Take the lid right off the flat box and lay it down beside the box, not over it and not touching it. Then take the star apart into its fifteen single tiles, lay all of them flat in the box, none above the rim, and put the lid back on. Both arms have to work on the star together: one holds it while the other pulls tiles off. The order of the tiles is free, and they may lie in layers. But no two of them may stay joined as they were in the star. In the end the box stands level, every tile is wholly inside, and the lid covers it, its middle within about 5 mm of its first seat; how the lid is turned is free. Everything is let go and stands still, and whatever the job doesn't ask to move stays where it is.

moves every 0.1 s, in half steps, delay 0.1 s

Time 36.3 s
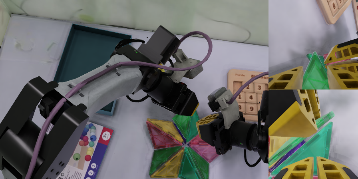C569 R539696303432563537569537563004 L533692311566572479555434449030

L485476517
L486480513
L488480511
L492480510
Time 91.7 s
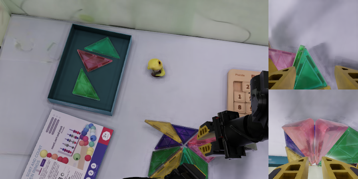C569 R539693289441581495509501400016 L533695267559576527451560437049

L518494509503498493500
L516492509503498493500
L512490508
L510488508
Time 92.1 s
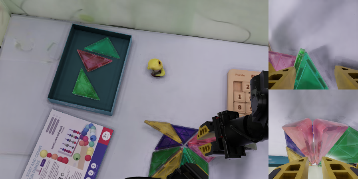C569 R539693289441581495509501400016 L534696267560575527452561437049

L508490509
L507490507
L507490507
L505492507
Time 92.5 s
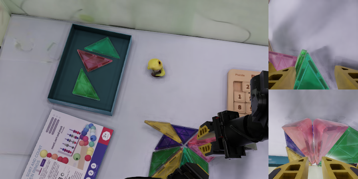C569 R539693289441581495509501400016 L535696267560575527452561437049

L505492507
L505492507
L505494505
L505494503
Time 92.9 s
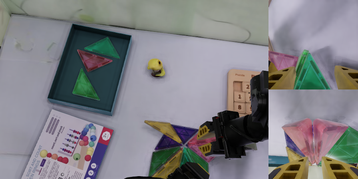C569 R539693289441581495509501400016 L535695268561574528453562437049

hold
hold
hold
hold
L500500502500500502490
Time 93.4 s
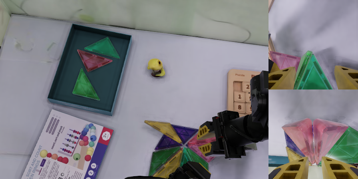C569 R539693289441581495509501400016 L536695268561574528453562437049

L501498504500500502490
L501498504498500502468
L496504501498500502473
L496504501500500502486
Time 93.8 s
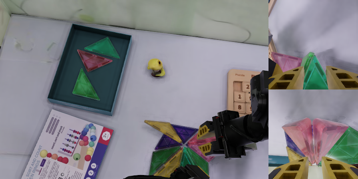C569 R539693289441581496509502400016 L536694268561574527453562437025

L496502503500500502489
L496502503500500502489
L496502503500500502489
L500494500
L502486500
L504478499
L508470498
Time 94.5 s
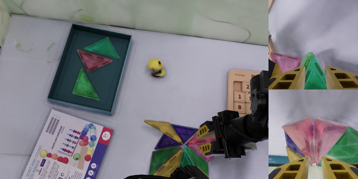C569 R539693289441581496510502400016 L536694268560575527452561437025

L508472498
L508472498
L510474498502498491490
L510474498502498491490
